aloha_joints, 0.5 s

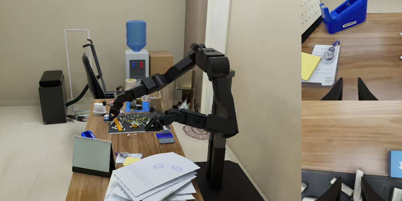R joints -56 1 52 -31 -57 -17 44, 668 -54 35, 48 19 -85, 8 -98 -17, 25. L joints -2 -34 -6 110 32 14 -42, 434 326 135, 86 -3 -50, -3 -100 1, 19. Camera 533 1733 824, -8 -94 -34, -100 9 0
[-0.032, -0.592, -0.113, 1.928, 0.554, 0.245, -0.733, 0.19, -0.972, 0.013, 0.902, -0.544, -0.989, -0.302, 0.761, 0.25]

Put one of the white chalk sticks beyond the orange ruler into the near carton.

[-0.032, -0.592, -0.113, 1.928, 0.554, 0.245, -0.733, 0.20, -0.977, -0.012, 0.895, -0.441, -0.997, -0.260, 0.716, 0.26]
